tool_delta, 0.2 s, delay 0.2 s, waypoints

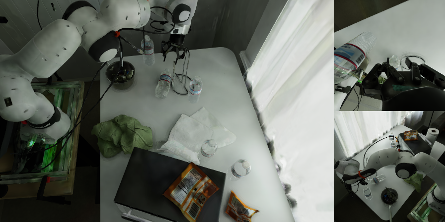R 23 928 778, -25 89 -38, 96 20 -17, 60. Camera 1005, 0 89 46, 100 -1 0

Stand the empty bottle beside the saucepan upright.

R497498551501500500500
